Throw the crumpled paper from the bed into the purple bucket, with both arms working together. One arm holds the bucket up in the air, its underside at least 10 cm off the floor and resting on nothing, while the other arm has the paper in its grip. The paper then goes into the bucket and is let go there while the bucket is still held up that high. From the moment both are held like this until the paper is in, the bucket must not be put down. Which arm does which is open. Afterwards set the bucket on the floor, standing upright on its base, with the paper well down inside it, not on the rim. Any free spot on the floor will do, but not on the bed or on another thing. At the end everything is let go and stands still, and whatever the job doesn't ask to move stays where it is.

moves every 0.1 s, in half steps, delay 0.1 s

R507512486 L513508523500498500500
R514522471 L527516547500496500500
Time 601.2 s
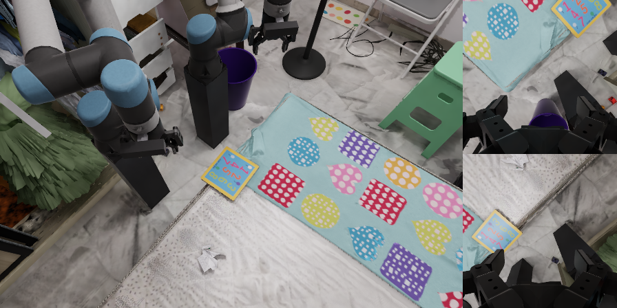C563 R449677342499600502401499488085 L530678436499600503401499488085

R524540449 L546530586499492502500
R534556431 L561542617499488502500
R541574412 L571558650498484503500
R547590399500502500500 L574568674498482503500
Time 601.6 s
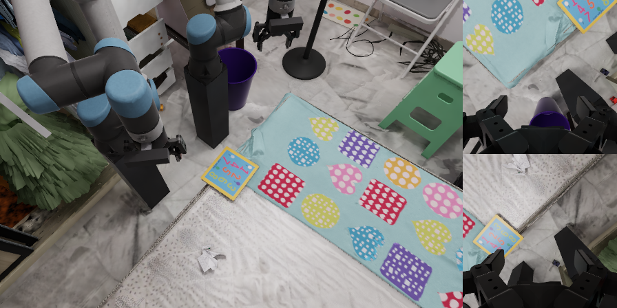C563 R452680337499600502401499488085 L535680444498600503401499485085

R553602391 L569578689498478503500
R555612385 L562584699498476503500
R555620385500504500500 L552590705498474503500
R555626385 L541596707497474505500
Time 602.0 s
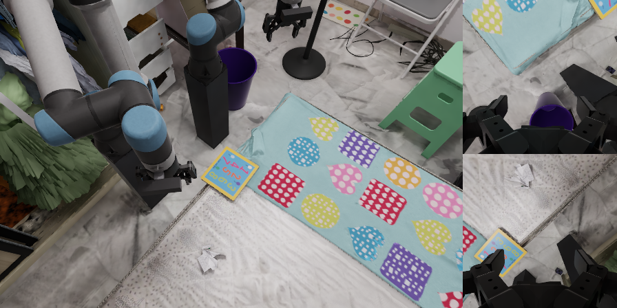C563 R458691323499600501401499488085 L544689466497600502403498476085

R554630389 L531602707497472505500
R553632391 L522608706497472505500
R551636394498502499500 L511614704497470505500
R547640399 L502618703497470505500
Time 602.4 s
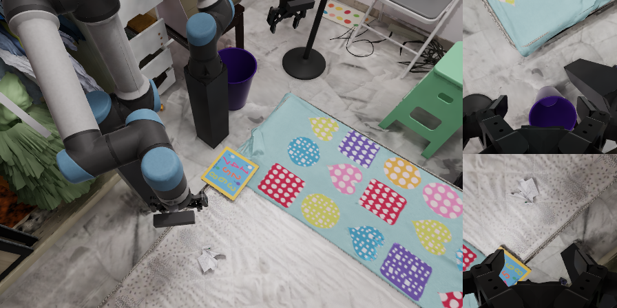C563 R464704311499600501401499490085 L549699487496600500406496467085

R546646406498504499500 L492622701496468507500
R542650411 L484626698496468507500
R540656418 L476630693496468507500
R537660426 L471636689496470507500
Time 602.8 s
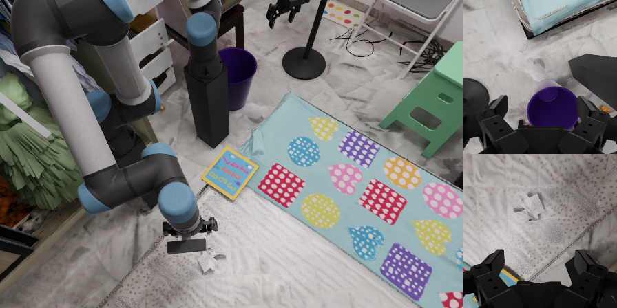C563 R470723298500600500400500491085 L550714515494600497412493453085

R531664434 L462642684495470504500
R529668442 L457646680495470504500
R524666453 L453652673495470504500
R518664462500502500500 L447656667497472505500
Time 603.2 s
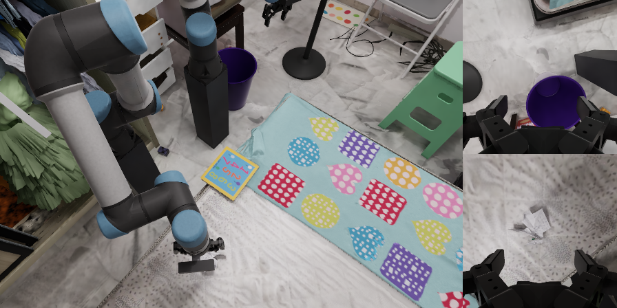C563 R474742289500600500400500491085 L547730537493600495419491443085

R512650474 L443664659497472505500
R509636482 L440670652497474505500
R504612491 L438676641497476505500
R503592495 L436682633497476505500
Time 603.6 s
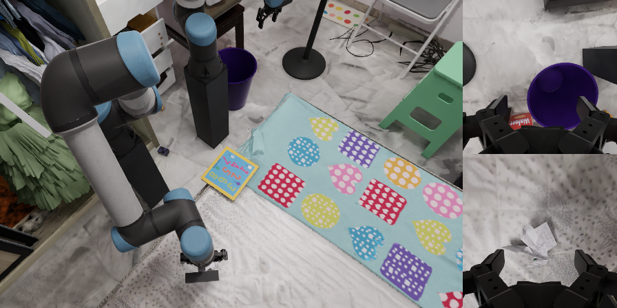C563 R476760285500600500400500492085 L541749557492599493426489434085

R501564498 L436690618497480505500
R500542500 L435698608498482503500
R499524502 L438706591498488503500
R499514502 L440712576499492502500
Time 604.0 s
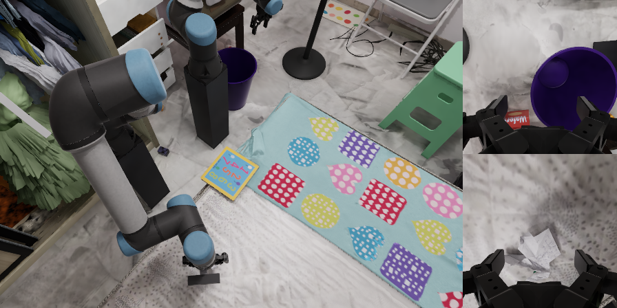C563 R477768284500600500400500492085 L536768570491599491432487428085

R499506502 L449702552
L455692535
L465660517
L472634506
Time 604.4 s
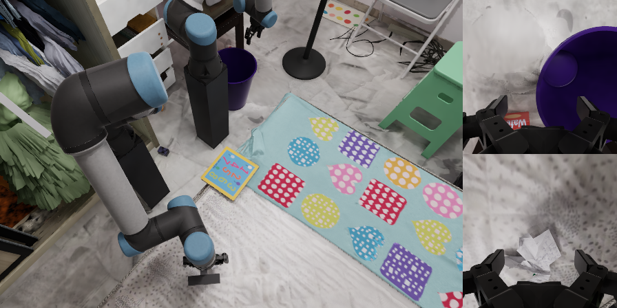C563 R477770285500600500400500492085 L530793579491599490434487426085

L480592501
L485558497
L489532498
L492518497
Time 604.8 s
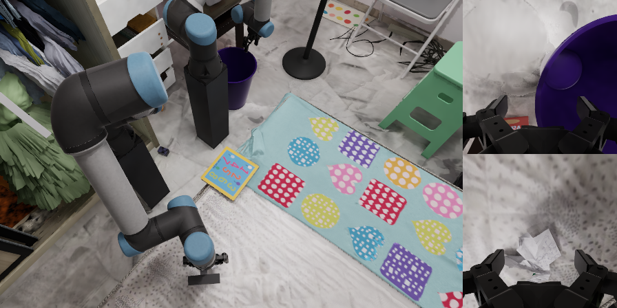C563 R477770285499600500400500492085 L527808580491599490434487426085

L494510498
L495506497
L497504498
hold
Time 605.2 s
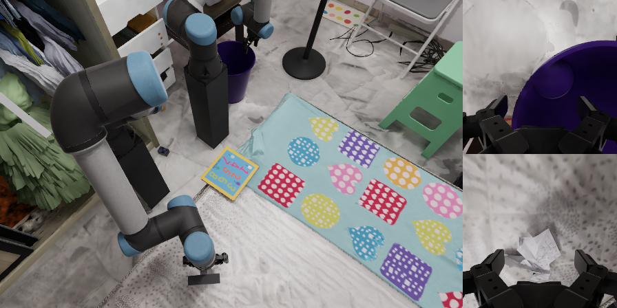C563 R477770285500600500400500492085 L526810580491599490434487426085

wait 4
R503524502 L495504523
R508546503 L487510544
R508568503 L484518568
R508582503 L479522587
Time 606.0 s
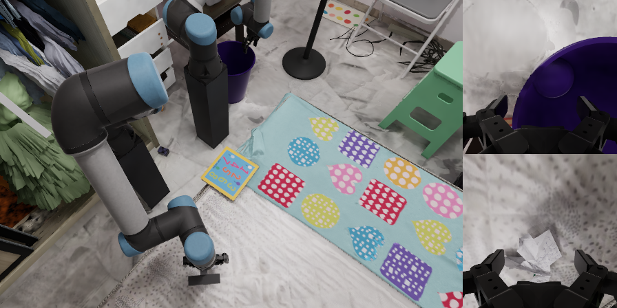C563 R477771285500600500400500492085 L526810582491599490434486426085

R505580503 L475540582
R503574502 L471556572
R503554502 L470572552
R502536501 L471582536
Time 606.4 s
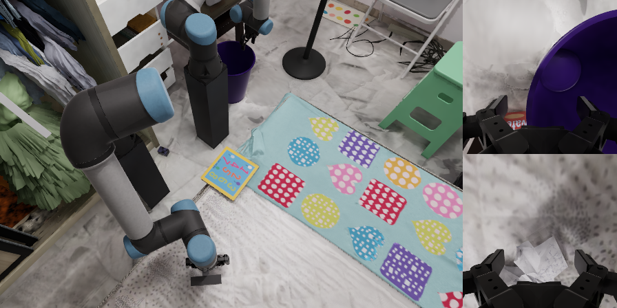C563 R477779285500600500400500492085 L523813591491599490434486426085

R502522501 L476578522
R502514501 L480570513
R502510501 L486550507
R502508501 L492532504
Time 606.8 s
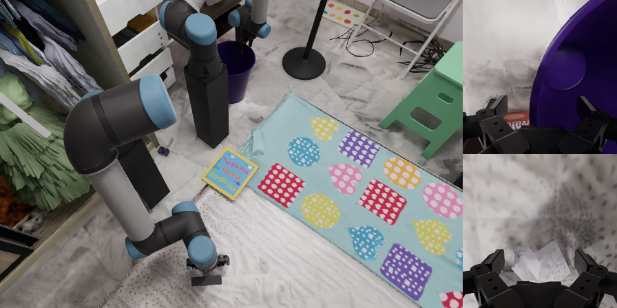C563 R478783285500600500400500492085 L520823595490599490434486426085

R502506501 L496518502
L499508502
hold
hold
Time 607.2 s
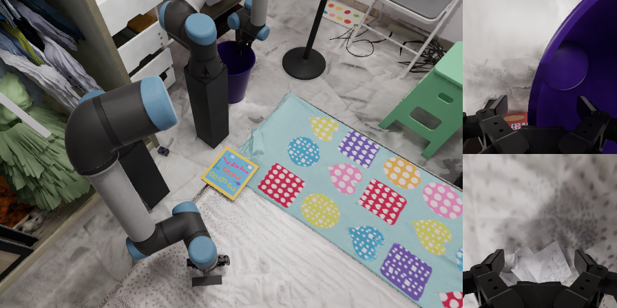C563 R478784285500600500400500492085 L519827595490599490434486426085

hold
hold
hold
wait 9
R500498500501500498460 L500500500498500499460
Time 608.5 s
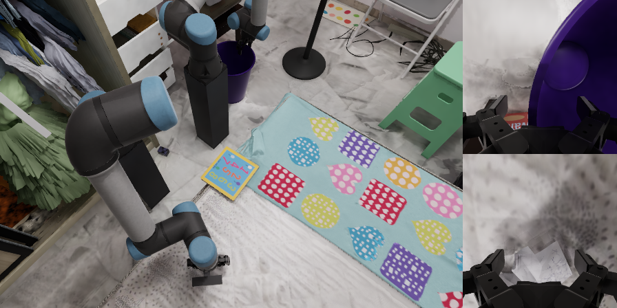C563 R478784285500600500400500492085 L519827595491599490434486426085

R500496500501500498460 L500500500498500499460
R499494502500500500460 L500500500498500499460
R497492501
R497492501500500500460 L501500503500500500460
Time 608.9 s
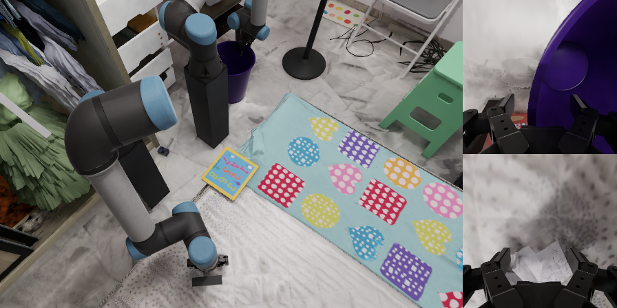C563 R478784285500600500400500492063 L519827595491599489434486426061

R497492501500500500460 L501500503500500500460
R499494502500500500460 L501500503500500500460
R499496502500500500460 L499500502500500500460
R499498502500500500468 L500500500500500500470
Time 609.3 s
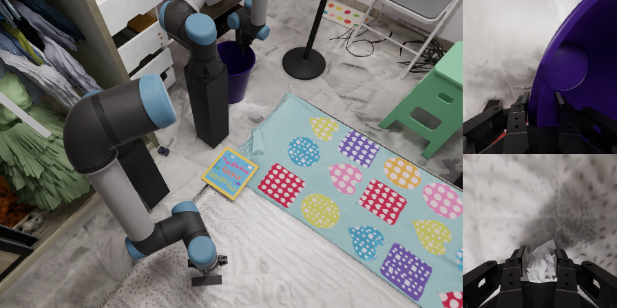C563 R478782285500600500400500492032 L519827595491599489434486426022

R499500502500500500468 L500500500500500500485
R499480502500500500468 L506488494500500500493
R499458502 L511478491500500500493
R499424504 L529464474500500500492
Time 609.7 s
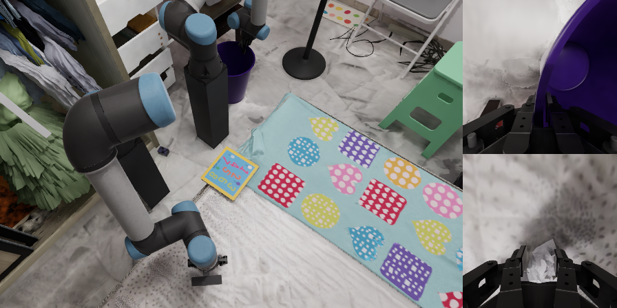C563 R478781285500600500400500492031 L519826595491599489434486426008

R500398507 L544456459
R504368512 L562438443
R508346520 L574424432
R513332530 L564384439
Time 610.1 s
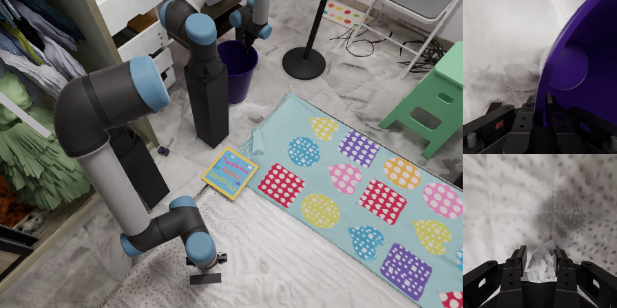C563 R478770285500600500400500492031 L523821592491599489434486426008

R518324538 L549350451
R523322549 L537318462
R527322556 L528296468
R533324565 L528284466
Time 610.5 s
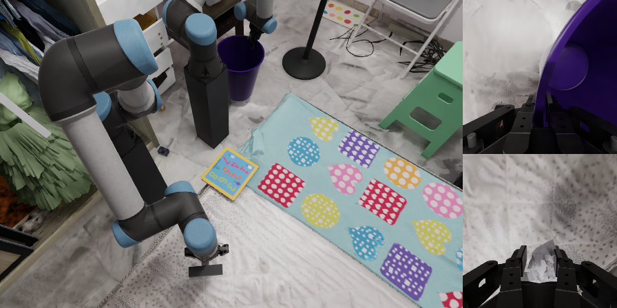C563 R480750290500600500400500492031 L530805586491599489434486426008

R538326573 L527280463
R543332584 L529280457500494500492
R547336591 L528280454500490500492
R552344602 L529284445499484502492
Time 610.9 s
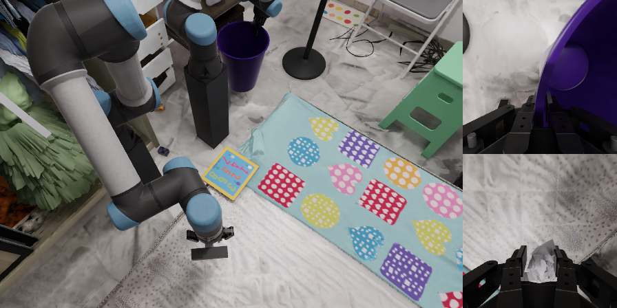C563 R484729298500600500400500492031 L534778582491599489435486425008

R555350609 L530286441499480502492
R560360616 L532294430499476502492
R563366623 L536298421500474500492
R567374631 L539306408500472500492
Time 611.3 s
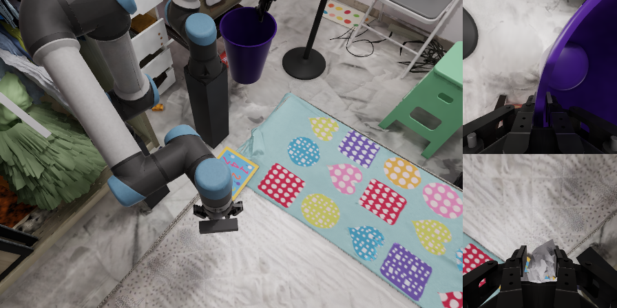C563 R490711311500600500400500492031 L538752576492599488441486421008

R569380635500502500490 L541314398500472500492
R572390641 L541324383500470500492
R574396645 L542334372500468500492
R576406649 L540348356500468500492
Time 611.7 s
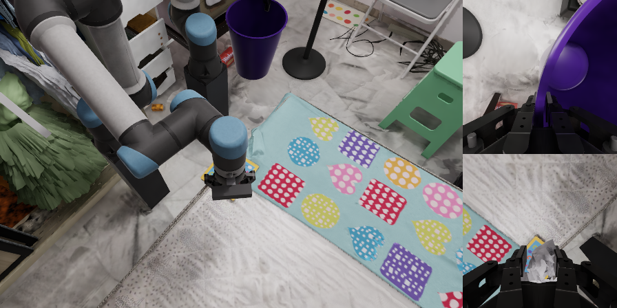C563 R498697327500600501400500493031 L543730564493599488451486414008

R579412653 L536360344500466500492
R579420656 L533378330500466500492
R581428659 L528392320500466500492
R582436662 L523408309500466500492
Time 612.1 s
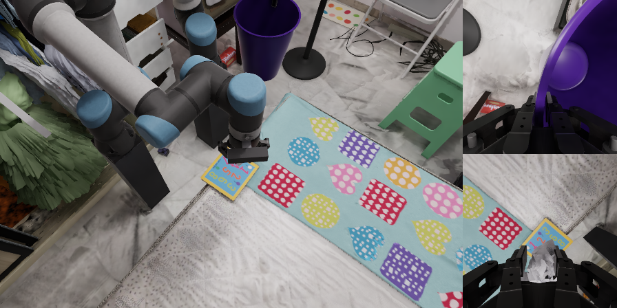C563 R507686345500600501400500493031 L548712546495599487463486408008

R583442665 L516422302500466500492
R584450666 L508440292499466502492
R585456669 L500452286499466502492
R587464670498502499490 L493468279499468502492
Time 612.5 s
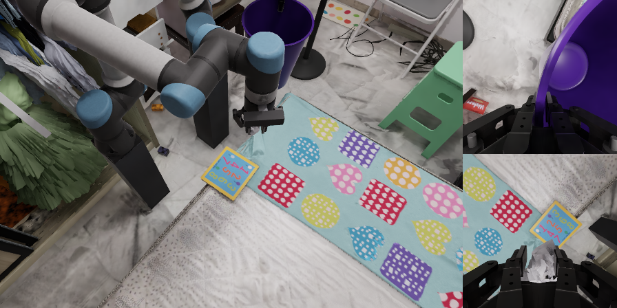C563 R517679365500600500400500493031 L551702522497599487477486404008

R587472670 L487478278499468502492
R588480671 L482490274500470500492
R588486671 L475500273500470500492
R587492670 L472508282498474499492
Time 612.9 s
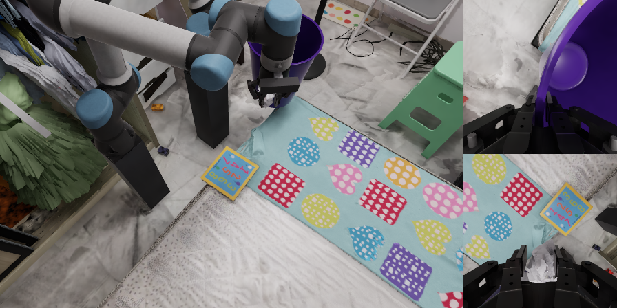C563 R527675385501600500400501494031 L550699496498599486490486401008

R587498670 L469514290498476499492
R579504656 L469518311498480499492
R574508645 L468520330500482500492
R564512621 L472518357500486500492
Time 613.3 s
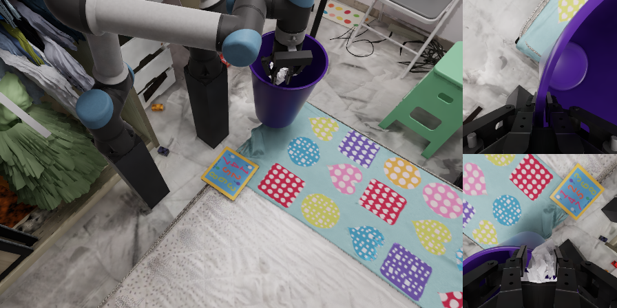C563 R537674405501600500400501494031 L547700471500599486500486401008

R552512602 L477518379500488500492
R537510570 L483514417500492500492
R525508545 L489510447
R515506524 L494508470
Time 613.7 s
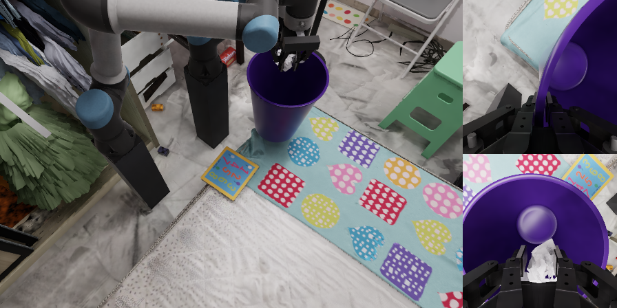C563 R543675417501600500400501494031 L544701457501599486505486401008

R509506511 L497506483
R507504504 L498504492
R503504499 L501504496
L499504497
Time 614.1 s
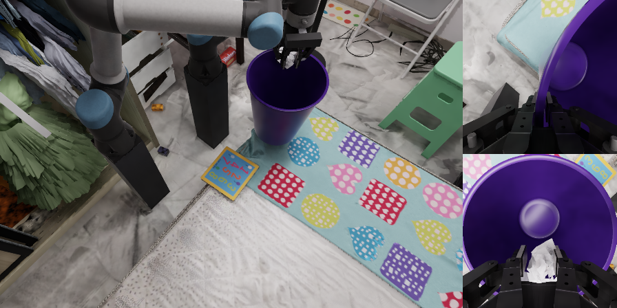C563 R545676421501600500400501494031 L543702453501599486506486401008

R498500496
R498498496
R498498496
R498498496
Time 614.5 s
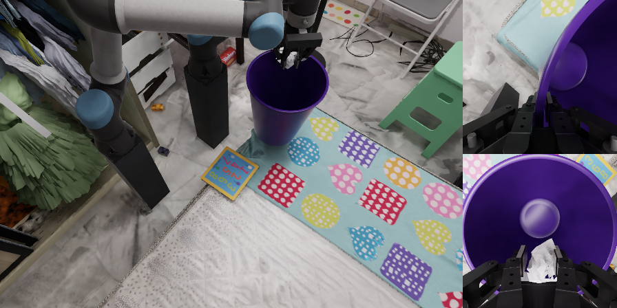C563 R545676421500600500400500494031 L543702453501599486506486401008

hold
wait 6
R502528501
R502554501
R501596503
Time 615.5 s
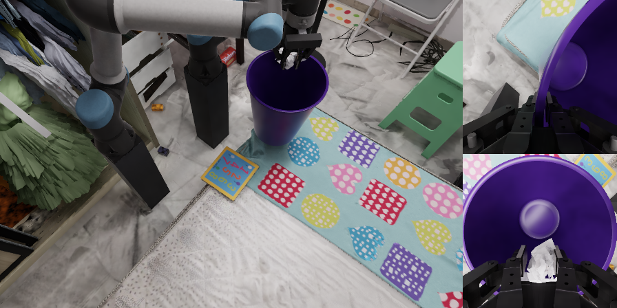C563 R545676420501600500400500494031 L543702453501599486506486401008

R501630503
R501664503
R501686503
R499700502
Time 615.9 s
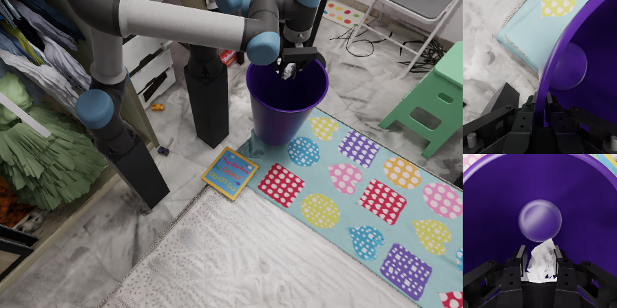C563 R545690420501600500400501494030 L543702453501599486506486401008

R498708503
R498700503
R498688503
R498660503
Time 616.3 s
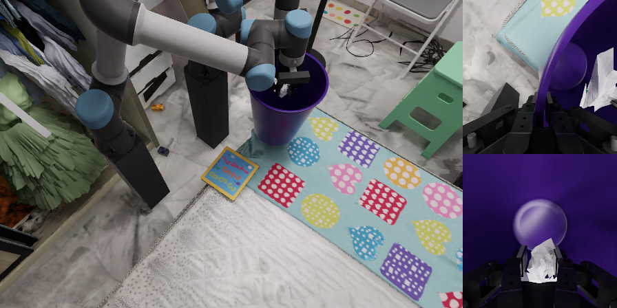C563 R545710420501600500400501494030 L543702453501599486506486401008

R498636503
R498596503501500503540
R498564503501500503540
R498538503501500503540
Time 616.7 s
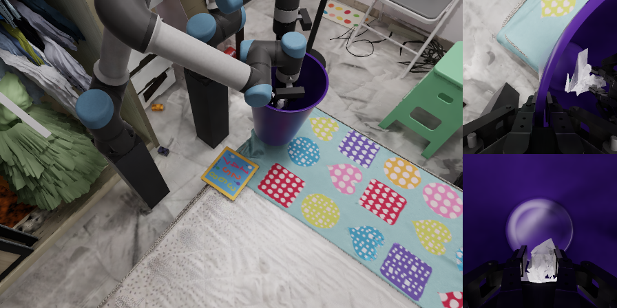C563 R545728420501600500400501494030 L543702453501599486506486401008

R498524503502500501540
R498516503502500501540
R498510503500500500532
R499506502500500500518
